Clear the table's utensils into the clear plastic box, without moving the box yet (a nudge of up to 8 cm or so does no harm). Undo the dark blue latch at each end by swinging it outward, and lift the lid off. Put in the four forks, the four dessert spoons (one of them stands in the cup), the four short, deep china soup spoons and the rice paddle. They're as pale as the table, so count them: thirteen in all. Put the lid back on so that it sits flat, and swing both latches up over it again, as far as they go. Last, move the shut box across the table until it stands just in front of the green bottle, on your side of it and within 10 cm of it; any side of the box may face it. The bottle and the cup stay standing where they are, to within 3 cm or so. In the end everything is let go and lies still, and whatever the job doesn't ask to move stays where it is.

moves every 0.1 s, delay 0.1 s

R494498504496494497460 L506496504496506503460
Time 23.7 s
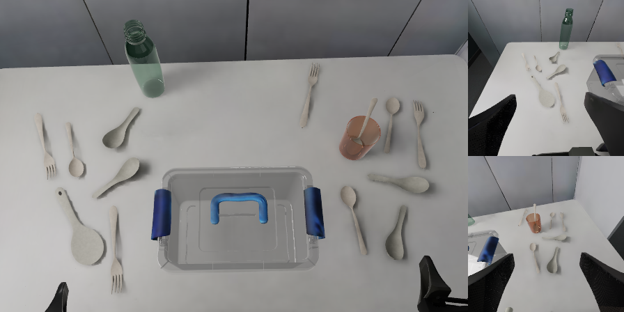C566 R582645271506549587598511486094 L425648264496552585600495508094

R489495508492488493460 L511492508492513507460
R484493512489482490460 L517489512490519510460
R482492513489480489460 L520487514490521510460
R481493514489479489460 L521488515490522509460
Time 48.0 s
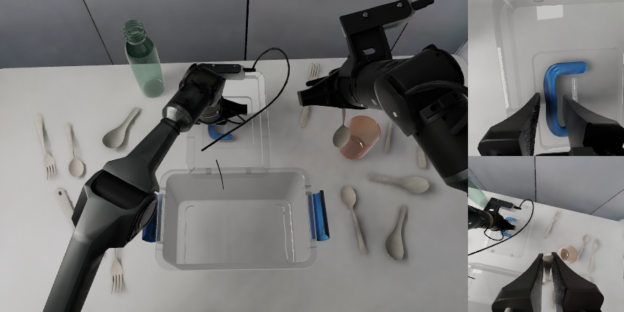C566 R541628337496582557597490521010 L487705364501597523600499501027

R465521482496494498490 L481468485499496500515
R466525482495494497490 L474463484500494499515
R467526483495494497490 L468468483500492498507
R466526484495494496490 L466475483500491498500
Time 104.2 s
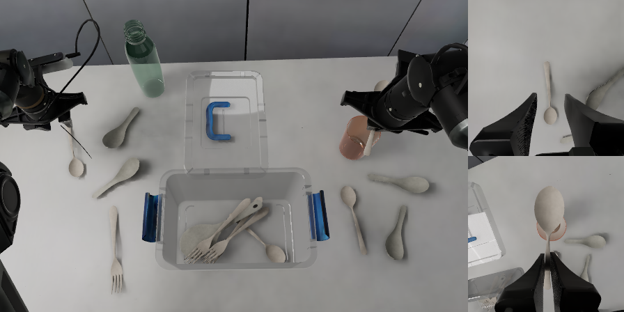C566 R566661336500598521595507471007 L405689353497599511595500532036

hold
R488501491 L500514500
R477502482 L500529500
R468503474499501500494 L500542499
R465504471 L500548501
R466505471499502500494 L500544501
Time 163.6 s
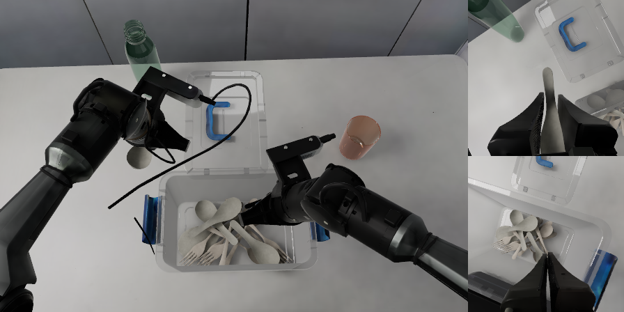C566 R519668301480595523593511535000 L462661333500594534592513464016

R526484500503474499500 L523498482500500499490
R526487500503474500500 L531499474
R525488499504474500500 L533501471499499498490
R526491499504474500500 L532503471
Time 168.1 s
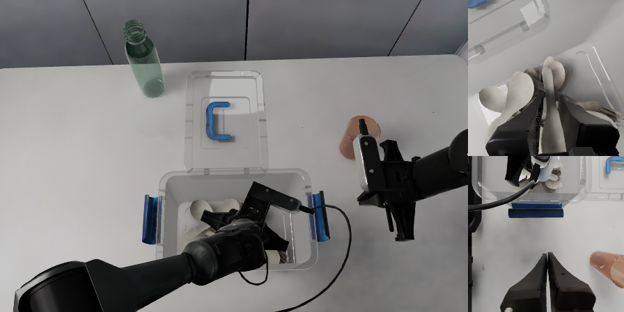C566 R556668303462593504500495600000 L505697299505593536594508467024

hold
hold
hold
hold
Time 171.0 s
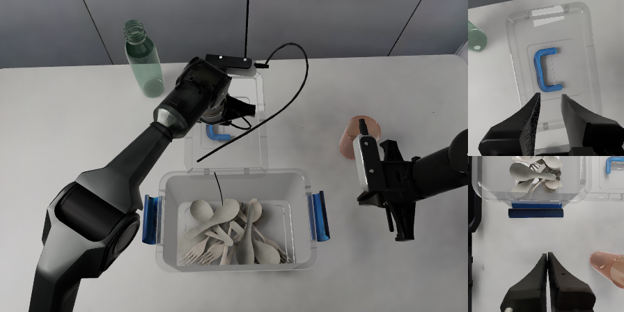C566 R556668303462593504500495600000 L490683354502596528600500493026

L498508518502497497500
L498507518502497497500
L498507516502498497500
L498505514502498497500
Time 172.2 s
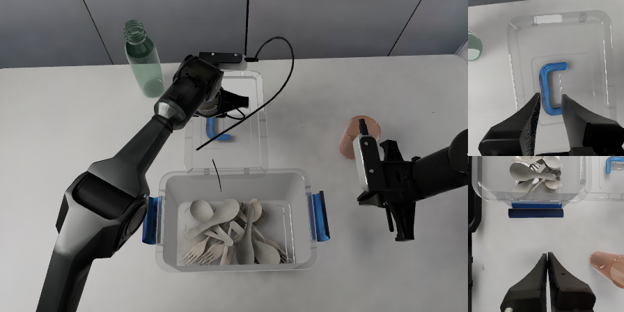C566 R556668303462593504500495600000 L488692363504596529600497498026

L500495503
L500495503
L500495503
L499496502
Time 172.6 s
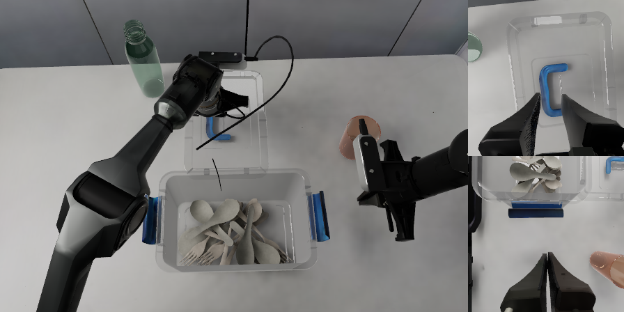C566 R556668303462593504500495600000 L488692363504596529600496498026

L499497501
L499498500
L500498500
L500498500
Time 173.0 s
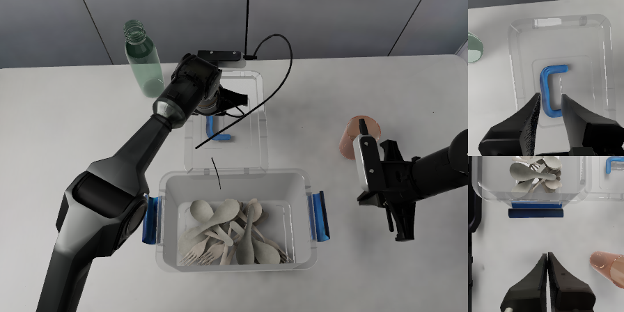C566 R556668303462593504500495600000 L487692364504595529600496498026

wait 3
L498513500498499501500
L495527499495498502500
L495540499494498503500
L496548498493498504500
L498537498495499503500
L499523499497499501500
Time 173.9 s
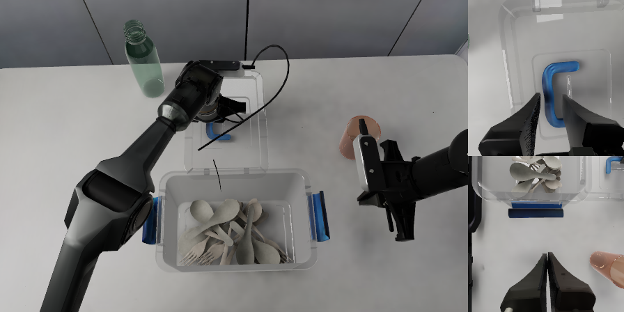C566 R556668303462593504500495600000 L486702363502597524600499499026

L500509500
L501505501
L501505501
L500505500
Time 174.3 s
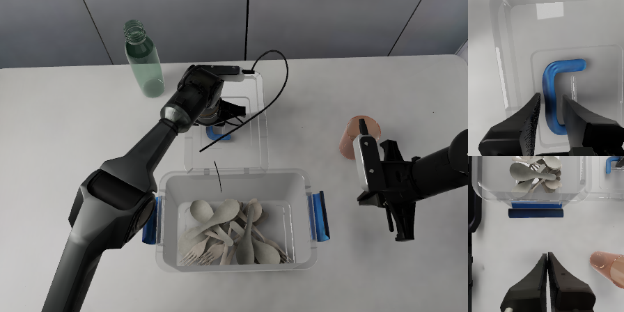C566 R556668303462593504500495600000 L486705363501597523600499500026

L500505499
L500505499
L500505499500499501474
L500505499500499501474
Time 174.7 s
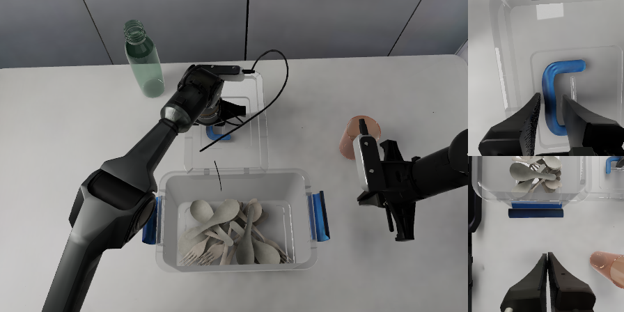C566 R556668303462593504500495600000 L486705363501597523600499500021

L500505499500500501486
L501505499500500500486
L501504499500500500486
L500480499502500499490
L500456498505500497490
L500434499509501496490
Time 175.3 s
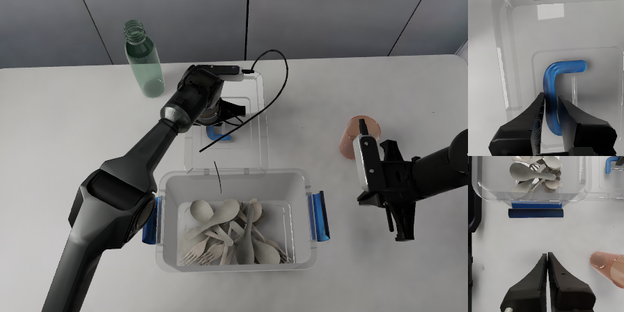C566 R556668303462593504500495600000 L486704363501597523600499501015

L502415503513502494490
L503407505516502492490
L502407504516503492490
L499412495515503493490
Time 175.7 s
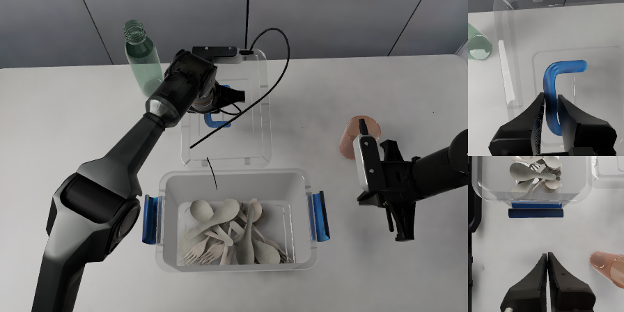C566 R556668303462593504500495600000 L486683362506594532600494500015

L495415487514503494490
L492430480510510499490
L492443476508518502490
L491459471505524505490
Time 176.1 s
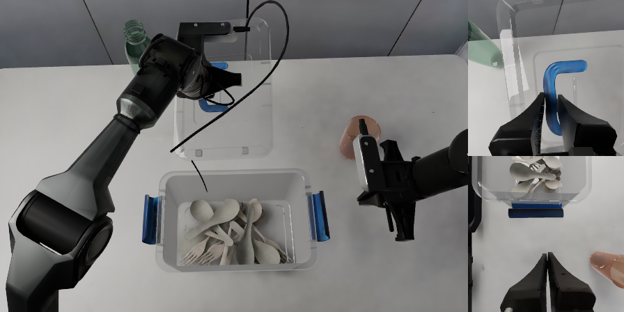C566 R556668303462593504500495600000 L485661358512590542599490494015

L490468466502526507490
L488474463500526507490
L488477460499525507490
L488480458499525507490
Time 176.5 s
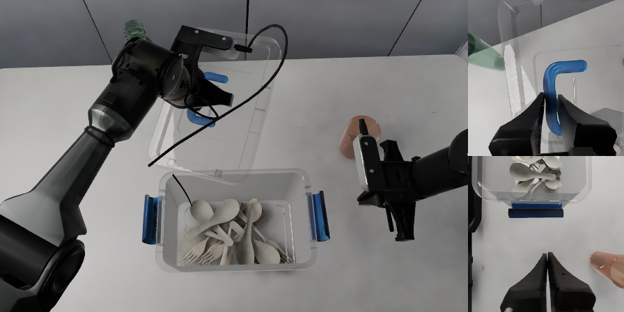C566 R556668303462593504500495600000 L482655347516591538595497468015

L490482457500526506490
L493484458501527505490
L497486459501527504490
L502489462501527503490
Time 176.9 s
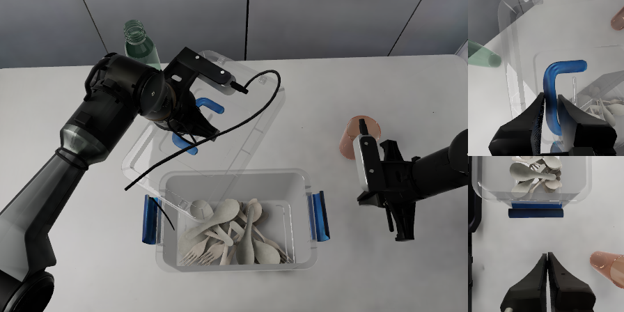C566 R556668303462593504500495600000 L479652334519593530583502444015

L506492463501527503490
L511495465502528503490
L515497466501528503490
L519500468501528502490
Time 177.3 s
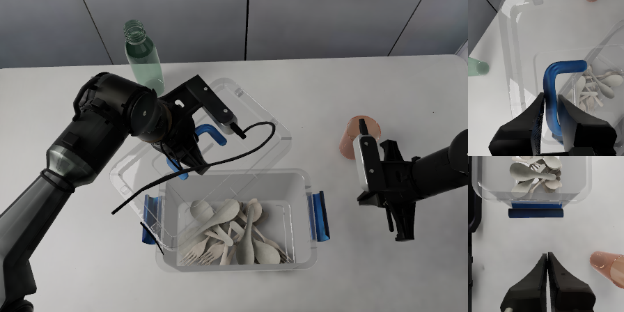C566 R556668303462593504500495600000 L481653323522595524564504423015

L522502469501527502490
L526505471500528502490
L529506474500527501490
L521502483500519500490
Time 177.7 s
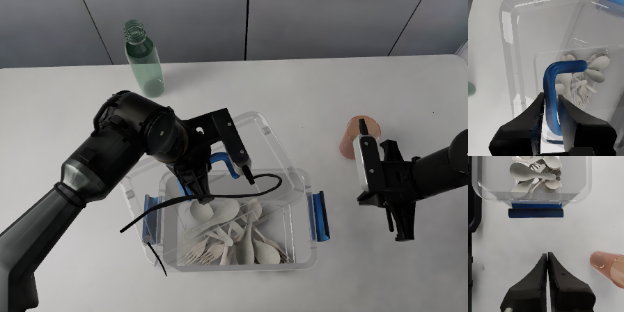C566 R556668303462593504500495600000 L488657314525596516539505408015

L519504485500517500490
L518504487500515501490
L518504488500515501490
L517502489500514500490
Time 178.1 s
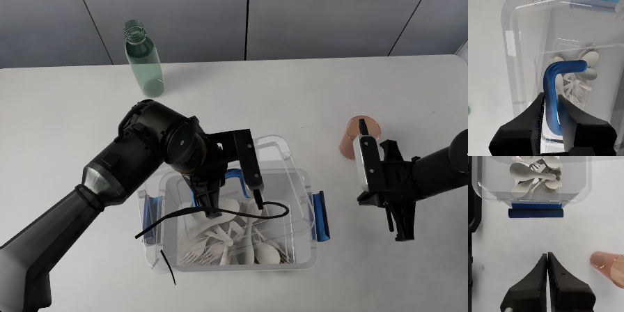C566 R556668303462593504500495600000 L494660310525596510523504403015

L515498492501512499490
L513496493501510498490
L511495494501509498490
L511495495501508498490
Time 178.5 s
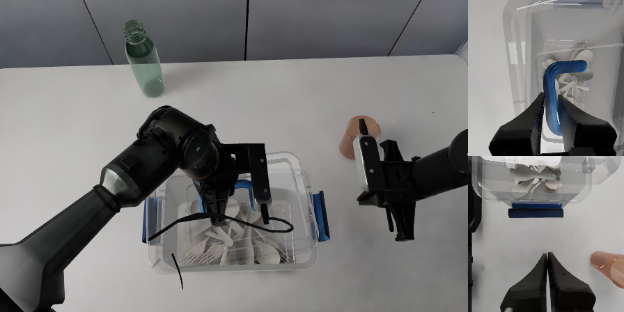C566 R556668303462593504500495600000 L497663307524597506512503401015

L511495495501508498490
L511494495501508498490
L510494496501507498490
L508492497502505498490
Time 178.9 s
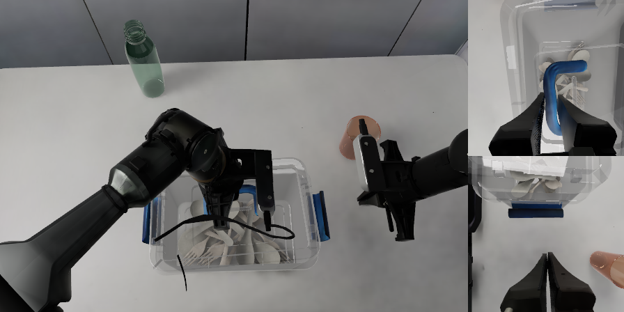C566 R556668303462593504500495600000 L499665306524597504507502400015

L506491498502503498490
L504490499501503498490
L504490500501502498490
L503491500502502498490
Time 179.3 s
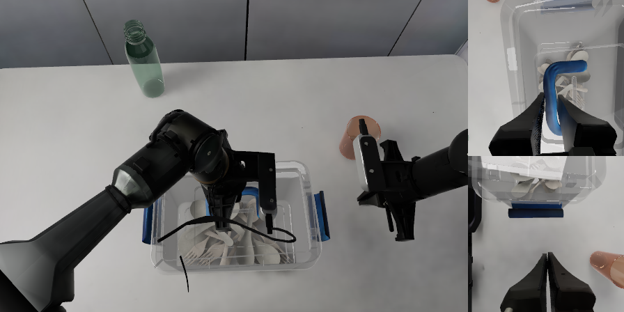C566 R556668303462593504500495600000 L501665305524597503504503400015

L503491499501502498490
L502492498
L502492498
L501495498
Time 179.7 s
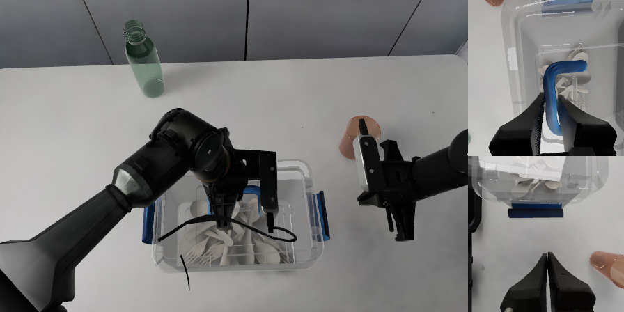C566 R556668303462593504500495600000 L501664306526597504503503400015

L500496499
hold
hold
hold
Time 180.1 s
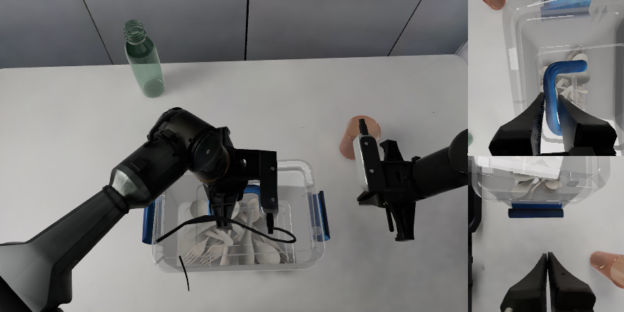C566 R556668303462593504500495600000 L502663305526596504503504400015

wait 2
L500509501498500502490
L501516501497500503490
L501517501497500503490
L500520500497500503490
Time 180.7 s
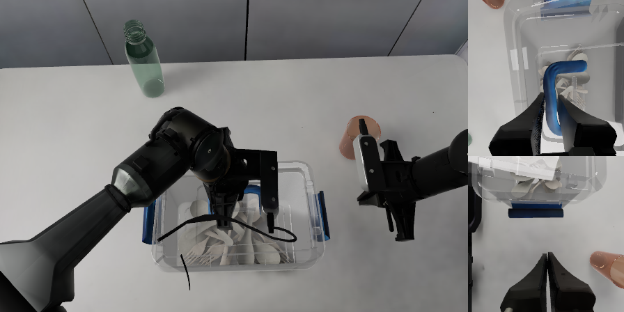C566 R556668303462593504500495600000 L502664305526597503503503400015

L500519499497501503490
L499518498498501502490
L499516498
L500515498
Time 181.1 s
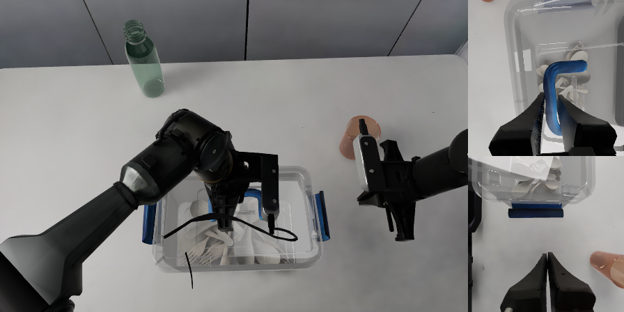C566 R556668303462593504500495600000 L501668305524597501502500400015

L501515499
L501516498
L500515499
L500514499
